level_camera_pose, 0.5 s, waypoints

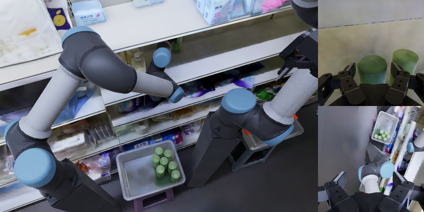R 270 337 236, -1 99 10, -58 -9 81, 85. L 27 790 930, 5 33 94, 100 -1 -5, 66. Camera 939, 0 85 52, 100 0 0
R567584309499599510442491581085 L507698482505533594600499495066

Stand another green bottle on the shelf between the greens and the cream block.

R567584309499599510443491581085 L506693479505533594600499495066
